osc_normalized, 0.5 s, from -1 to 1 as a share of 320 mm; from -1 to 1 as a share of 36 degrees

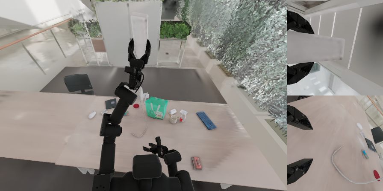R 364 -8 121, 41 70 -58, 54 -70 -46, 80. L 576 34 1094, 57 -15 81, -24 -97 0, 76. Camera -51 0 1299, 70 2 -71, 3 -100 -1

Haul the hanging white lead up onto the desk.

[0.413, -0.025, -0.048, -0.372, -0.033, -0.675, -0.48, 0.000, 0.000, 0.000, 0.000, 0.000, 0.000, -0.01]
